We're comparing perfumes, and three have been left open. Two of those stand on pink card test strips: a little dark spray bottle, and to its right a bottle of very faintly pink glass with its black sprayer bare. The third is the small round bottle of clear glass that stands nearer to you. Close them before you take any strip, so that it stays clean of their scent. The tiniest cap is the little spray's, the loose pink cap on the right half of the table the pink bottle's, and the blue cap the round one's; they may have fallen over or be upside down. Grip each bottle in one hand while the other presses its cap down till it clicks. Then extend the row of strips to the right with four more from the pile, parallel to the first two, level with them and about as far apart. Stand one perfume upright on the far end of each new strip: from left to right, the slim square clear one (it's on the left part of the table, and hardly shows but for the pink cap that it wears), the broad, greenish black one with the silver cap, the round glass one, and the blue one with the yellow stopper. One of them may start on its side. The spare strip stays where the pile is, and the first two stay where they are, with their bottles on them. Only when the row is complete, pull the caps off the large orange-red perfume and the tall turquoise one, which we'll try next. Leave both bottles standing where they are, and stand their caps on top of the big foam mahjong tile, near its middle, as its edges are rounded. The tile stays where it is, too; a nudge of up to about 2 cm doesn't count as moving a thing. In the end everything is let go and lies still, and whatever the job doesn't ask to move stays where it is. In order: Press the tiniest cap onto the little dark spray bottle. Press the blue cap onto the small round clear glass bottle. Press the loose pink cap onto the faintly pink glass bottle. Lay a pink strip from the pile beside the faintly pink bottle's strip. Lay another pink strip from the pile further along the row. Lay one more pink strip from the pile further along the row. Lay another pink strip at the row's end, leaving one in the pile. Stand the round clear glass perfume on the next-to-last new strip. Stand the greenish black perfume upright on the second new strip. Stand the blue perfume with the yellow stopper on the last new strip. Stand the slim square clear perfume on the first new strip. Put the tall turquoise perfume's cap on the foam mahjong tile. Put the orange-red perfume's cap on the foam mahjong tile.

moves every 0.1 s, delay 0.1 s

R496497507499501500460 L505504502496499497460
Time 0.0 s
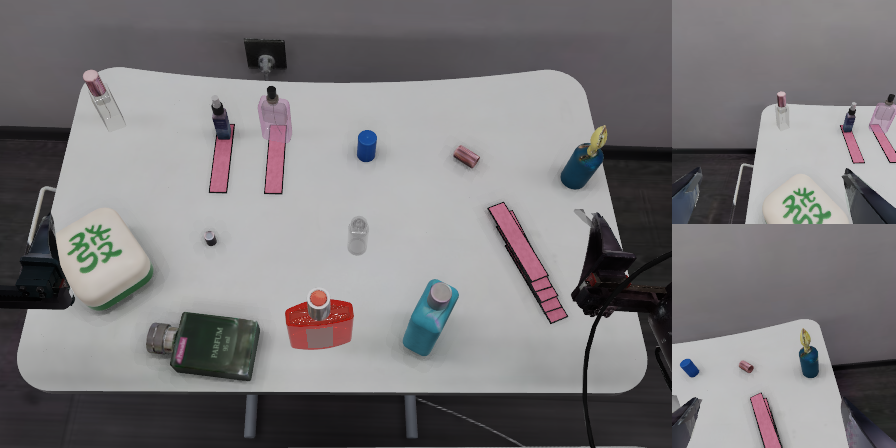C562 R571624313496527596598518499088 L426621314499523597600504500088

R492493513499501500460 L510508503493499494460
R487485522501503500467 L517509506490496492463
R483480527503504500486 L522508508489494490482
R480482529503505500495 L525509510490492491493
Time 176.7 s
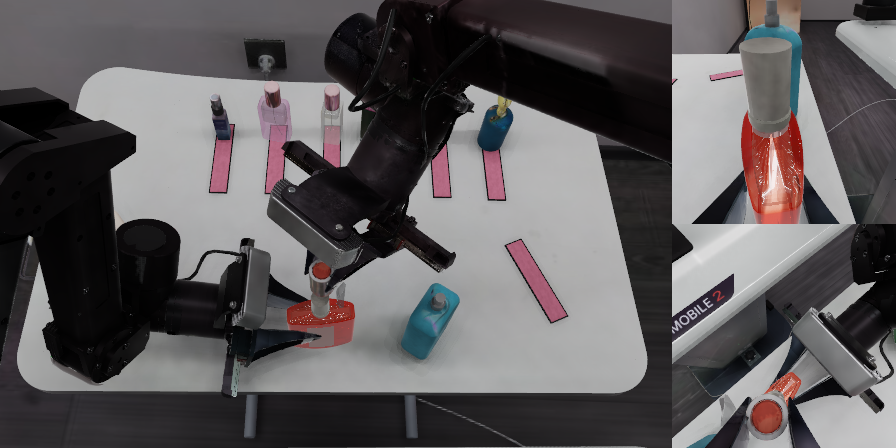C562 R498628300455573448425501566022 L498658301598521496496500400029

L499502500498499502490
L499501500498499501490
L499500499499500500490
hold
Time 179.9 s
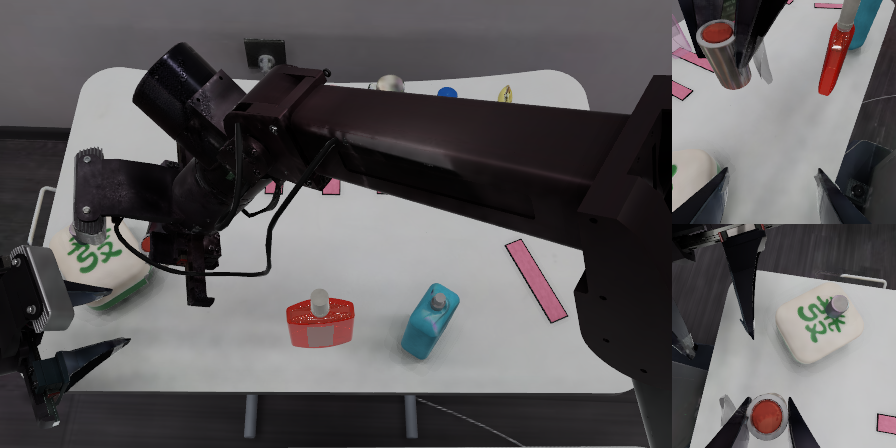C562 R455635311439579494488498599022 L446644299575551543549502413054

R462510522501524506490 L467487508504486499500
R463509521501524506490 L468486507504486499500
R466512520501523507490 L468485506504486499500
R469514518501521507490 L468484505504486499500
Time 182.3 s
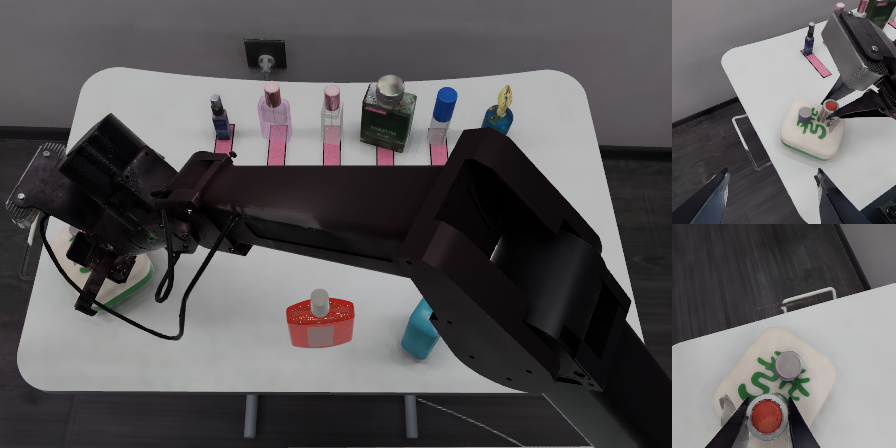C562 R436648320435573521529499596022 L408620306539557572587502451054

R499504501499500501490
R498507501
R498507500
R499506500499500501490
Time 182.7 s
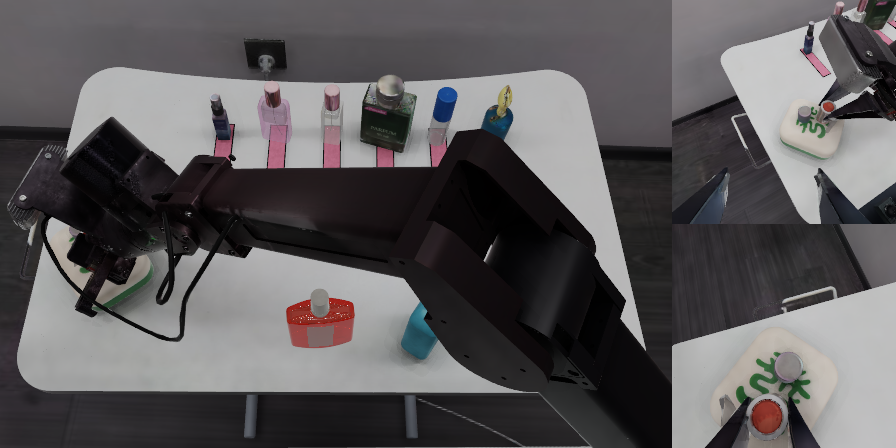C562 R435649320435573521530499596022 L408620306539557572587502451054

R499506500
R499506500
R501507499498500500490
R501506499
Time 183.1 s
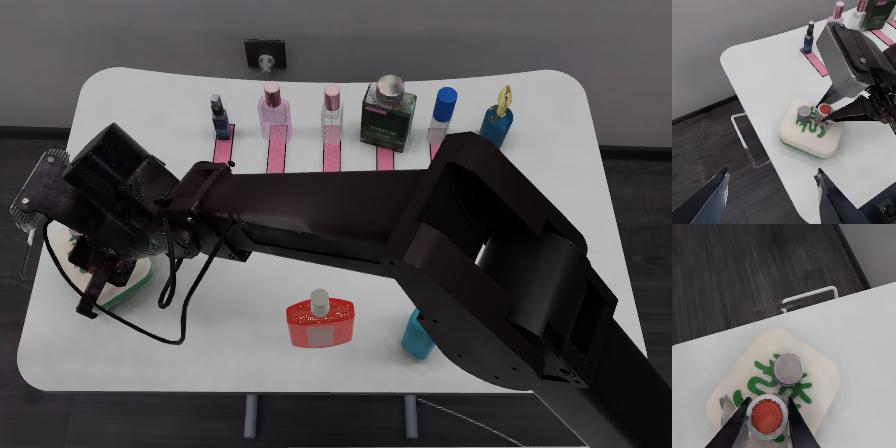C562 R435651320434572521530499595022 L408620306540558572587501451054

R501504499
R501503499
R501503499
R501503499
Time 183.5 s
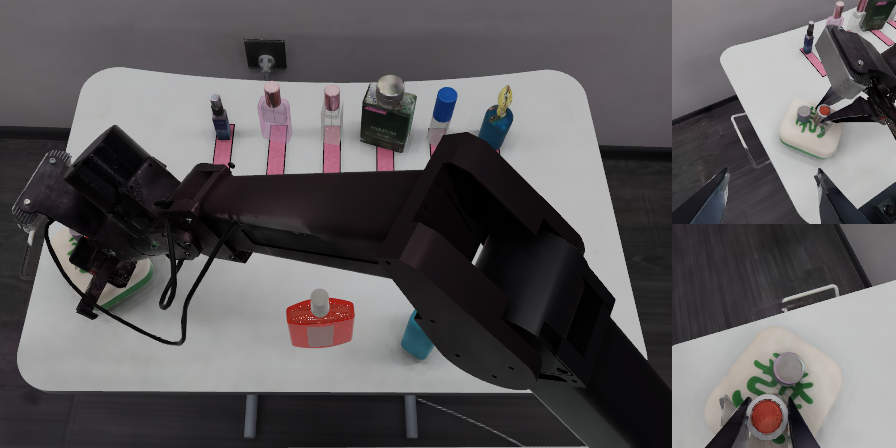C562 R435652320434572521530500595022 L408620306540558572587501451054

R501503499
R501502499
R501502499
R501501499
R501501499
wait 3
R501501500500500500514
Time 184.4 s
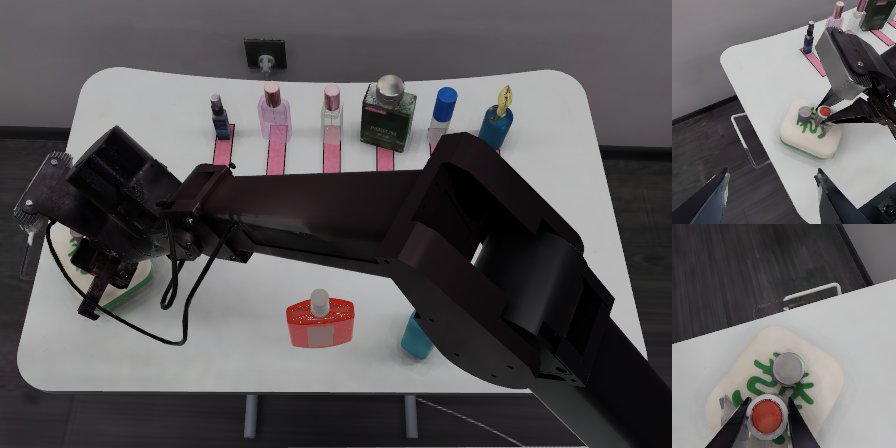C562 R435652320434572520530501595022 L408620306540558572587501451054

R501500500500500500513
R500499500500500500510
R499498501
R499498501
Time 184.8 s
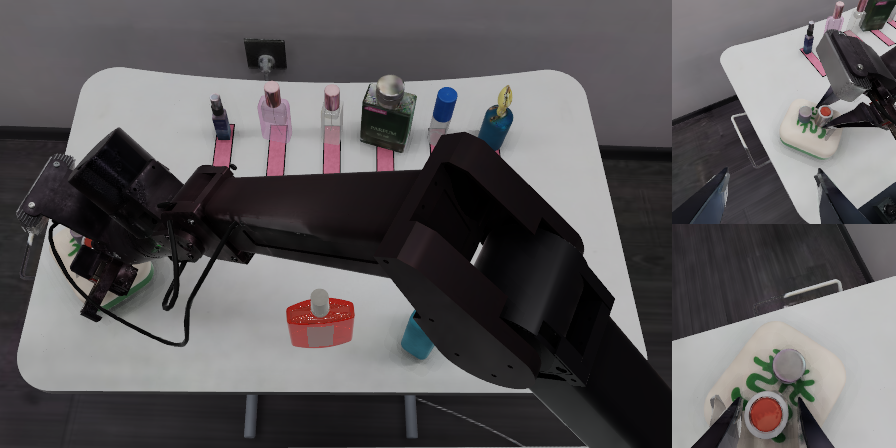C562 R435653320434573520530501595034 L408620306540558572587501451054

hold
hold
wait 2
R502493499
R503487499
